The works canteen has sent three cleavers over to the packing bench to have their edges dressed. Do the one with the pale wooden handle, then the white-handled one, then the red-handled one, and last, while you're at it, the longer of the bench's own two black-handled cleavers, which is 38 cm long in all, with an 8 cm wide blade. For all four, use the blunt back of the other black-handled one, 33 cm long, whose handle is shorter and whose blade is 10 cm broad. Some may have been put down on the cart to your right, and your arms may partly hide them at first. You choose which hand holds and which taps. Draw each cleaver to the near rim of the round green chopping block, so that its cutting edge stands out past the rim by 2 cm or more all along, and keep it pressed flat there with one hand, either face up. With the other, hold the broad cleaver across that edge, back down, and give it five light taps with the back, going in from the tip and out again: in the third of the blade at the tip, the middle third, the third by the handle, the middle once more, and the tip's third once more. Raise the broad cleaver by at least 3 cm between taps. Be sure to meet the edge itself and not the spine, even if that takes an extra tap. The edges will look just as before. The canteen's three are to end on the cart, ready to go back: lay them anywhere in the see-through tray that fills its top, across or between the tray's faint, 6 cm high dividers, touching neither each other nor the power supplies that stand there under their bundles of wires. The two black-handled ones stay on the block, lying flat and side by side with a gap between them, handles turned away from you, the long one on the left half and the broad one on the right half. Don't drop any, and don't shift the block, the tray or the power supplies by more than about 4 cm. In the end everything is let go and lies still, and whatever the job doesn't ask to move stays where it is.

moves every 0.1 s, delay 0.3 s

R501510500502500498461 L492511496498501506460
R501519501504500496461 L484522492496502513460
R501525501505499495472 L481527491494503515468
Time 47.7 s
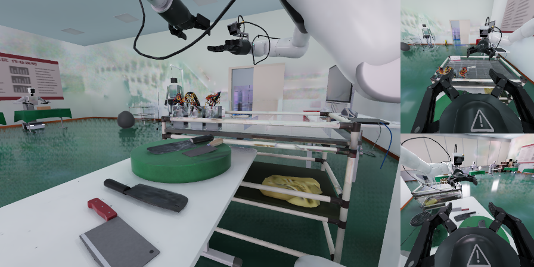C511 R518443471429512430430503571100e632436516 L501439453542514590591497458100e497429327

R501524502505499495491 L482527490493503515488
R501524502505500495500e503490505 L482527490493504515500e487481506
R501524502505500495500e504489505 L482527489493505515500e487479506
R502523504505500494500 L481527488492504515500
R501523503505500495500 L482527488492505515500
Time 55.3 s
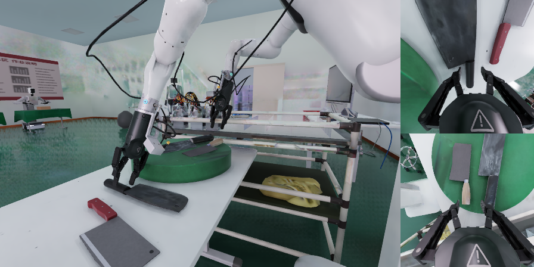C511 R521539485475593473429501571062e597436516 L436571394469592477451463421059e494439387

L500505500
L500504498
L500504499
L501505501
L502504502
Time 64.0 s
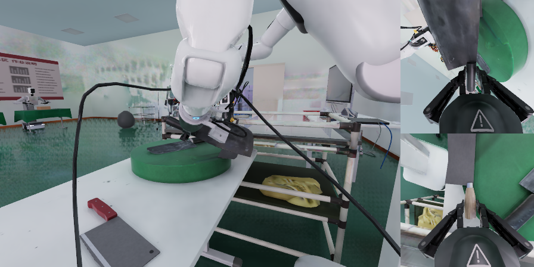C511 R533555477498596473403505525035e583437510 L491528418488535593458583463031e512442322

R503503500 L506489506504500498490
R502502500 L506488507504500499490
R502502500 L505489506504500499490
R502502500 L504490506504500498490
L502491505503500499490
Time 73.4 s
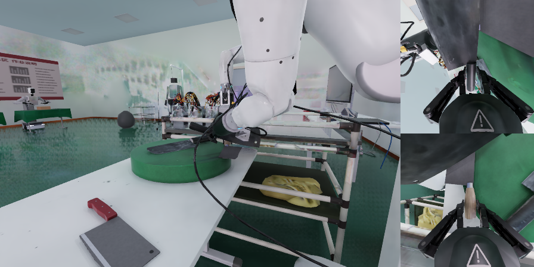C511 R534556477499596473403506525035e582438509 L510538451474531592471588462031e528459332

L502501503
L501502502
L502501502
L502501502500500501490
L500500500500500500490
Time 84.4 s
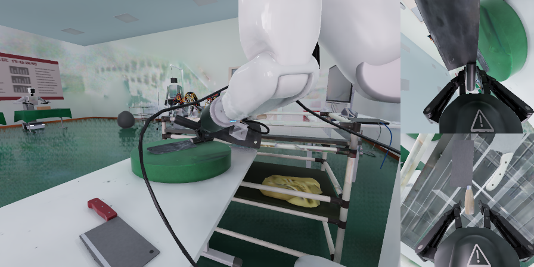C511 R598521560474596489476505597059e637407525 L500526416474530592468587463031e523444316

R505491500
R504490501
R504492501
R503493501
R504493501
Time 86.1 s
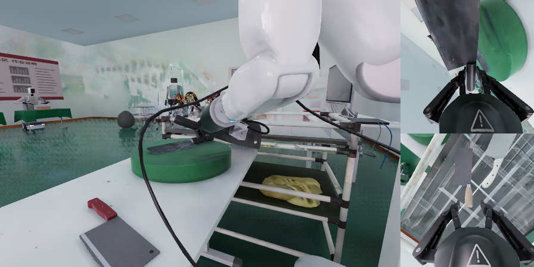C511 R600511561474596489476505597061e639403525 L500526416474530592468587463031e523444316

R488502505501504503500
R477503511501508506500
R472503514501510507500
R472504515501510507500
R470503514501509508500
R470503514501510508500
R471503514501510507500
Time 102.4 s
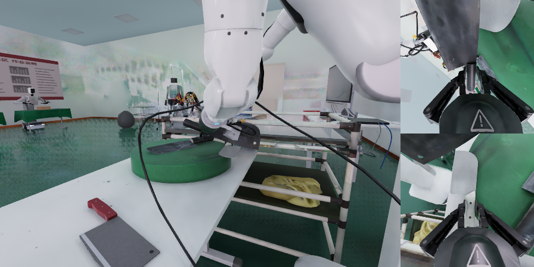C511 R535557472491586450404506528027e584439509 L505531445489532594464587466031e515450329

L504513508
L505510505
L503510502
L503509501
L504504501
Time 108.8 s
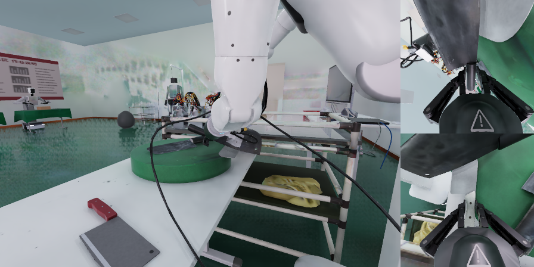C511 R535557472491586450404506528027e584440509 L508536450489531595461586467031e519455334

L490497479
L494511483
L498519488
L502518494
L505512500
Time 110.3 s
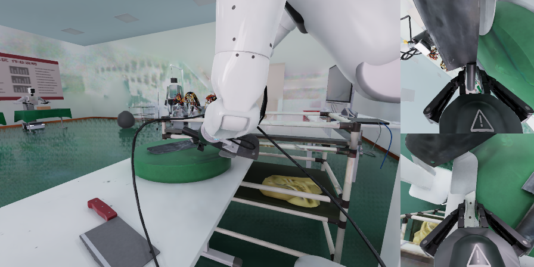C511 R535557472491586450404506528027e584440509 L503541440488530595460586467031e523459337

hold
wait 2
R500493500 L503491495499501498490
R500486500 L506482490499502497490
R499477503500501500490 L506479483499502496490
R499471506501503500490 L507482481498502496490
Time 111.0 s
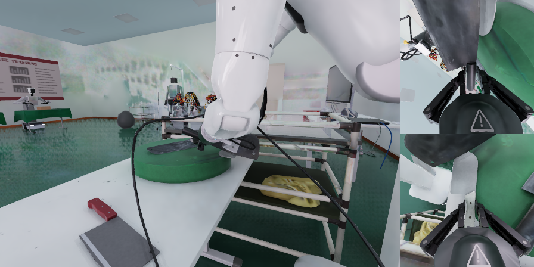C511 R535557472491586450404507529027e586438510 L504540440489531594461586467031e521457335

R501469511504507498490 L506488479498503498490
R503469516506510496490 L502495476498503499490
R502468519506511497490 L502492477498502499490
R501469520505512497490 L503486479499502499490
R500470523504513498490 L503491487
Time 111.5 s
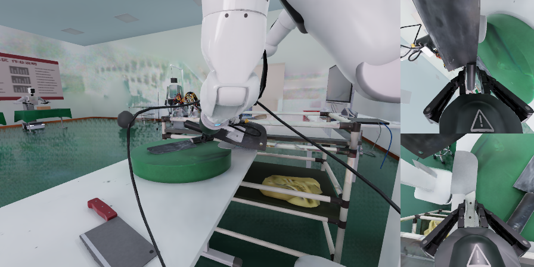C511 R536544474491589455408510539027e593432517 L507532430494534594464587466031e515446324

R499471524504513499490 L502498494
R499474527503513500490 L503499500
R498476529502513501490 L503499500
R501479531500514501490 L503499500
R503481531499513502490 L503499500
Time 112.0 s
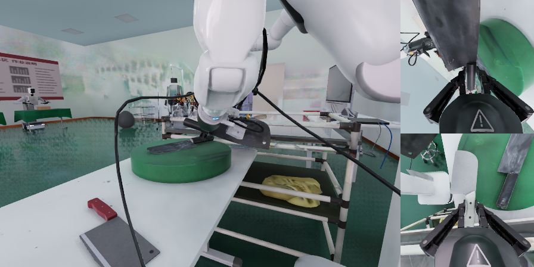C511 R537530485485592465421510560027e602422524 L507529425496535594464587466031e513442321

R509485531499511501490 L502500499
R512486531499510501490
R515488530499510502490
R517489529500509502490
R521490527500509501490
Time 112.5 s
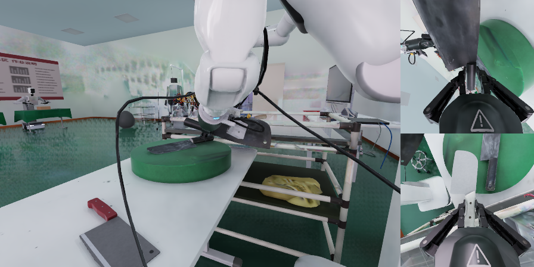C511 R541523501477592469435510575027e614416527 L507529425496535594465587466031e513442320

R521490525500508501490
R522491525500507501490
R523491525500507501490
R523491524500508501490
R523491524501508501490
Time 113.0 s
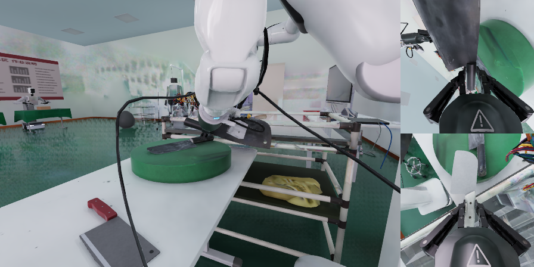C511 R553520515472592473446508584027e628412526 L507529425496535594465587466031e513442320

R523492524501507501490
R523492524501507501490
R523491524501508501490
R524492524501507501490
R523492525502507501490
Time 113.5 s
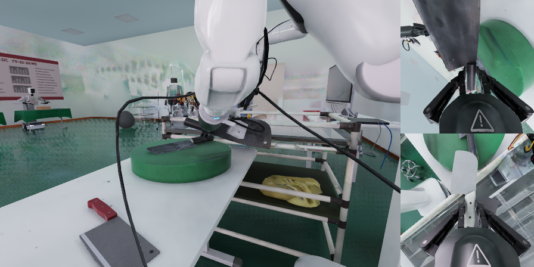C511 R566517527469592478457507590027e640408524 L507529425496535594465587466031e513442320

R522492524502508501490
R521493526502508501490
R521493528502509502490
R518494528503509502490
R516495530503510502490
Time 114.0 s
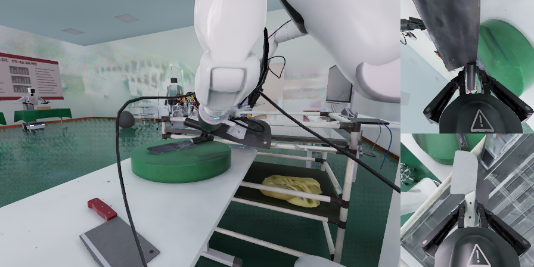C511 R579515540467593485468504595027e648404521 L507529425496535594465587466031e513442320

R510497532503511503490
R507499533503511503490
R498502532502511504490
R489504532502511505490
R478506527501509506490
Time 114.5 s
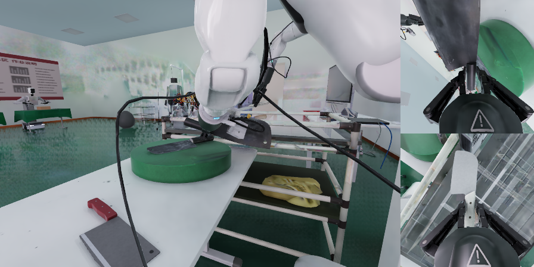C511 R588515555463593497485498599027e652402519 L507529425496535594465587466031e513442320

R472508524500508506490
R468509520500507506490
R465508517500506505490
R463508516499506505490e477521507
R462508516499505506490e475522506
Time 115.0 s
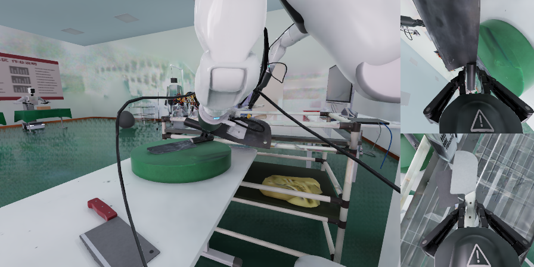C511 R580520569456590505503495600027e647407521 L507529425496535594465587466031e513442320

R465511511499504505490
R467512509499504505490
R474516506499502504490
R484520503
R489517498
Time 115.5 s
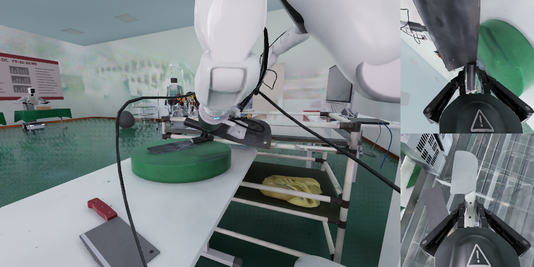C511 R566527577451587509512497599027e636416524 L507529425496535594465587466031e513442320

R490510498
R491502500500501502514
R494499499500501502508
R496496500500500501505
R499497501
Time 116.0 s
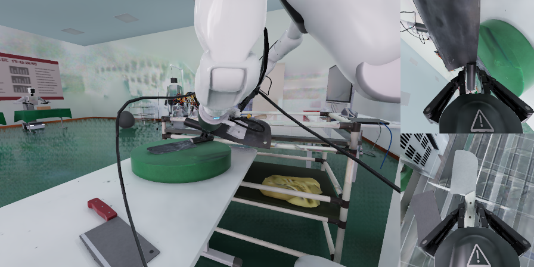C511 R563535577450586509513498599027e628422524 L507529425496535594465587466031e513442320

R497497501
R498499500
R501485499
R506472498
R508479503
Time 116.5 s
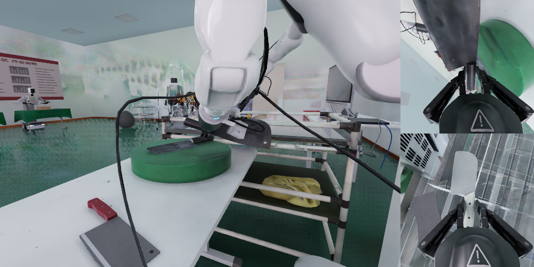C511 R562534578450586509513498599034e630421524 L507529425496535594465587466031e513442320

R510482504501500500523
R507480499500500500523
R507478501501500500515
R506489501
R505491501
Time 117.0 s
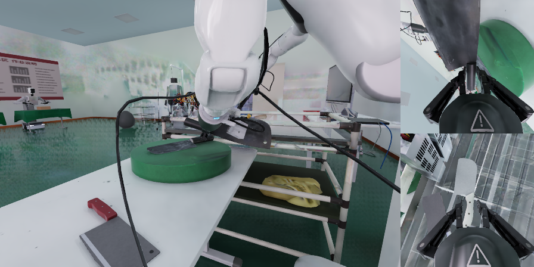C511 R564523577449586508513498599053e636416524 L507529425496535594465587466031e513442320

R504490500
R504489501
R504491500
R503492500
R503493500
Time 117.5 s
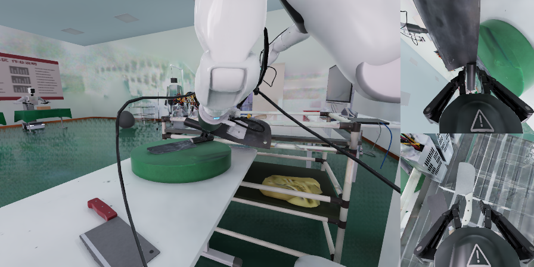C511 R566518577449586509513497599056e640412523 L507529425496535594465587466031e513442320

R503493500
R503493500
R502495501
R501498501
hold
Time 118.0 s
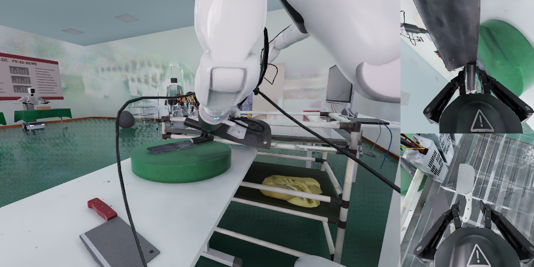C511 R567514576449586509513497599056e642410523 L507529425496535594465587466031e513441320

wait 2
L489507505493498498490
L479513510486495496490
L470514514486494496490
L472517515489495496490
L474519517490496496490
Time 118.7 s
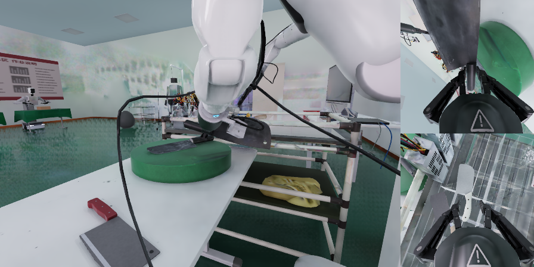C511 R567513577449586509513497599056e642409523 L504532427495544590468584457031e510437320

L474518519491496497490
L475518520491496498490
L477519519491497497490
L476520515490497498490
L474522510489497500490
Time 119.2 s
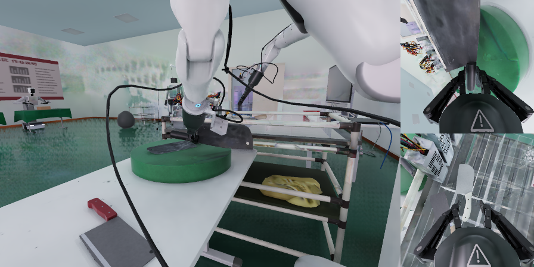C511 R567513577449586509513497599056e642409523 L491542434491561579478576439031e501431323

L475519501488498499490
L472514496487500500490
L467507489487502503490
L467503485487504503490
L467502487485502503490
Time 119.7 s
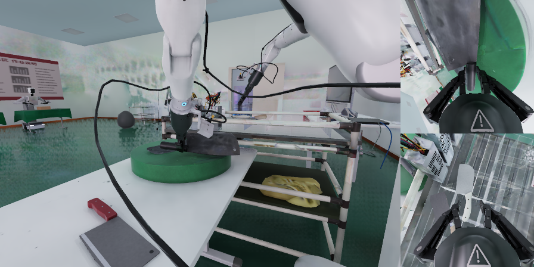C511 R567513577449586509513497599056e642409523 L478552436490576565483563424031e493428335

L464500491483501505490e479470543
L471499496483498504490
L477500496482495504490
L487500498482493504490
L493498499483493505490
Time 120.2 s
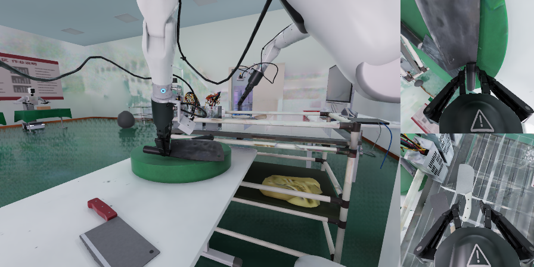C511 R567513577449586509513497599056e642409523 L462553430487590542479538410031e481415355

R495505487502493500500 L507498502484493504490
R490509475505485501500 L518499503485493503490
R488509469506483501500 L528499506488496500490
R489507473506484501500 L530499506491498499490
R489506473506483502500 L529499505492498499490e512510529
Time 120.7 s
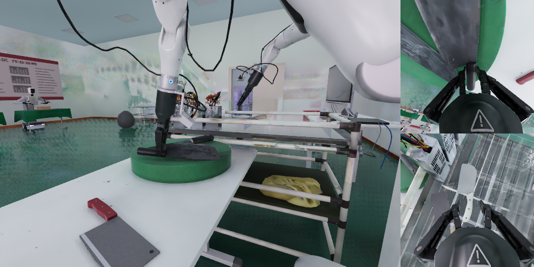C511 R565516571448585506501494600056e643410522 L464554429479597511493510401031e480414377

R489506472506484502500 L531500506492499498490e514513527
R489505471506484502500 L530502504492499497490
R489504472506483502500 L528502503492499496490
R490502473505483502500 L517503502495499498490
R490500472505483502500 L508504500
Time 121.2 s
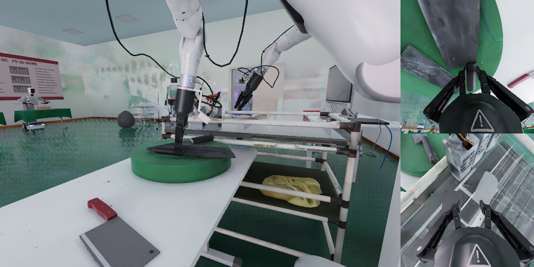C511 R560520556445584499470482594056e647410521 L481554434483599497495496400031e486417395

R489499470505483502500 L501503495498500501514
R490499470505483502500 L498500495499500501508
R491498472505483502500 L498499495499500500505
R491497471504482502500 L497500493
R490495471504482502500 L497500494
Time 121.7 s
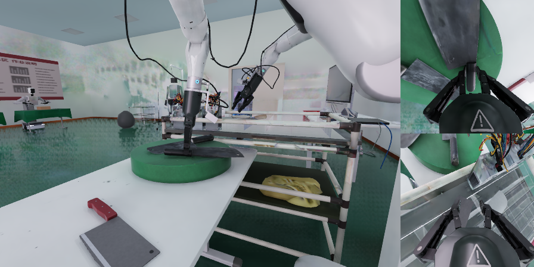C511 R555520541444582489443472577056e647411521 L486556436486599494495494400038e490421400

R489494472505482503500 L498500495
R489495472505482503500 L499487497e498501496
R489495472504483502500 L500475499e495494495
R486494472504482503500 L496478505500507501528
R486495472505481503500 L492484509501514502528
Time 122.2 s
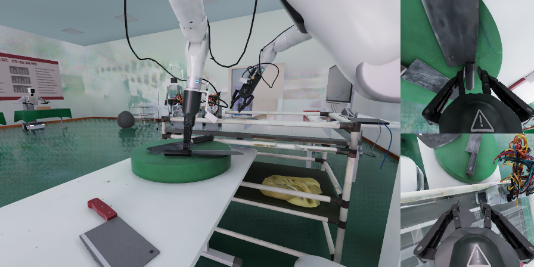C511 R551519527447582478423464552056e645412521 L486554435486599493496493400038e489420399

R485497472505482503500 L491490511501517503519
R484498472505482503500 L489493512501518503505
R483500472505482503500 L490493514501519503500
R481501472505482503500 L489493515501518504500e499502497
R480504472505482504500 L489494516500518504500e500504498
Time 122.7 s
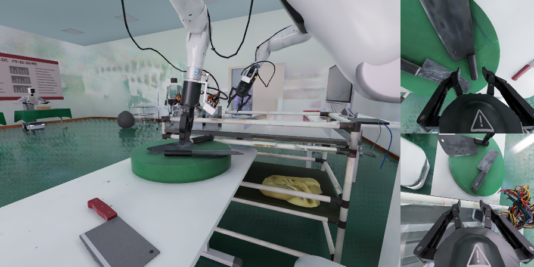C511 R544517513452582469413456521056e638416523 L483546439482598498473493404065e487417398

R478505472505482504500 L491495514500517503500
R478507472505483504500 L491494515500517503500
R476508472506483504500e474517499 L490494517500518504500
R477510474506485504500e474517498 L490494518500518504500
R475510474506485505500 L492494519500518504500
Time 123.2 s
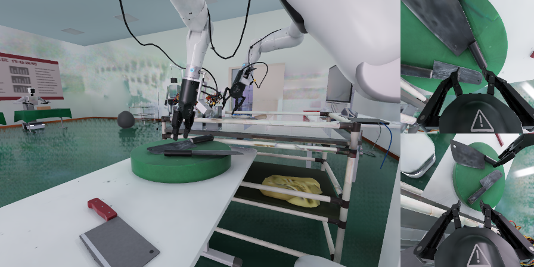C511 R534519500457582462414450489056e627421524 L478543446476597505443491419065e487417398

R476511475506486505500 L491493519500518504500e500503498
R475511474506486505500 L491494518500518504500e500505496
R475511475506486505500 L491495516500517504500
R475511475506486505500 L490495516500517504500
R475511476506487505500 L489494517500517504500
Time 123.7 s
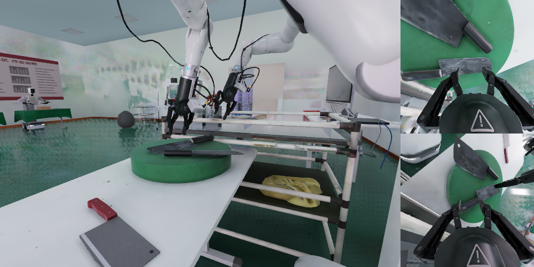C511 R523525488461584461425447461056e614428523 L473540456472595514420485443065e486415398

R475511475506488505500 L488493516500517505500
R476510474506487506500 L490493516501517505500e497502491
R477509473506487506500 L490493516501518504500e496503489
R478509473506488506500 L491495514501517504500
R478509472506487506500 L490494514501516504500
